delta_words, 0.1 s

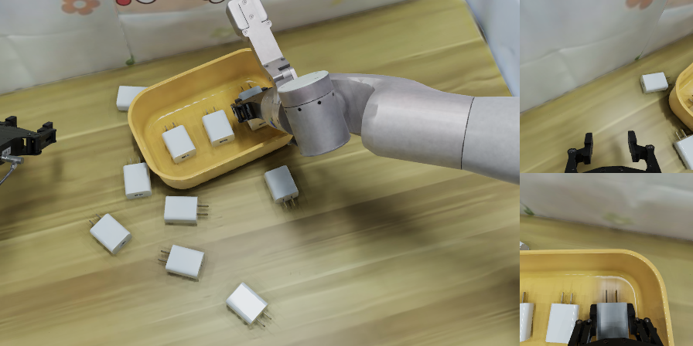R -9 796 472, -28 79 55, 89 0 45, 36. L -316 735 391, 12 72 69, 99 0 -17, 45. Camera 842, 0 92 40, 100 0 0

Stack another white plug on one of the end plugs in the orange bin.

R down 2 near 1 tipaway 0 open 15 L right 0 open 1
